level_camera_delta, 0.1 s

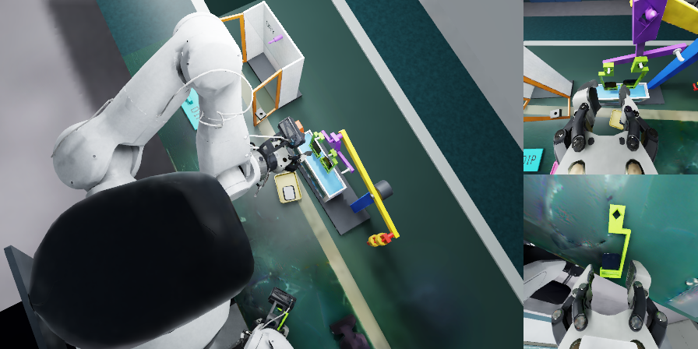R 25 1175 -167, 6 99 11, 89 0 -46, 60. L 109 971 310, 78 43 45, 49 2 -87, 34. Camera 1213, 0 97 23, 100 0 0

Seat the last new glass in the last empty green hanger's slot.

R500495499501484500502 L500500500500500500501
